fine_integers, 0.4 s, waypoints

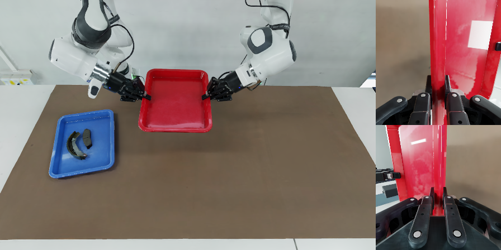R 465 -165 241, 0 78 -63, -1 -63 -78, 15. L 458 69 237, -2 -75 -66, 0 -66 75, 16. Camera 1053 -28 861, -59 3 -80, 2 100 2
46537,-16531,24137,-22476,149,40,1543,45797,6896,23735,22912,-138,-169,1564

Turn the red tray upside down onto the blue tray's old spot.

46393,-16389,24277,-22476,128,126,1,46393,6419,23737,22816,-107,-266,5
